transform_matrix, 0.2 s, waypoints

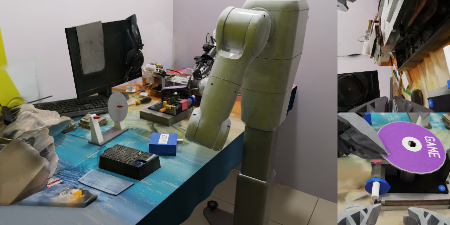R 385 -234 167, 5 83 -56, 100 -6 0, 25. L 370 -110 136, 83 -52 -23, -19 12 -97, 2. Camera -335 999 522, 55 -75 -36, -81 -59 -1
right matrix: 0.033 0.998 0.046 0.385 0.558 -0.056 0.828 -0.234 0.829 -0.002 -0.559 0.167; gripper: 0.025
left matrix: -0.528 -0.194 0.827 0.370 -0.849 0.118 -0.515 -0.110 0.003 -0.974 -0.227 0.136; gripper: 0.002

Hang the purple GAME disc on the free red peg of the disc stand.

right matrix: 0.035 0.998 0.045 0.385 0.558 -0.057 0.828 -0.234 0.829 -0.004 -0.559 0.167; gripper: 0.026
left matrix: -0.528 -0.190 0.828 0.369 -0.849 0.116 -0.515 -0.110 0.002 -0.975 -0.222 0.139; gripper: 0.000
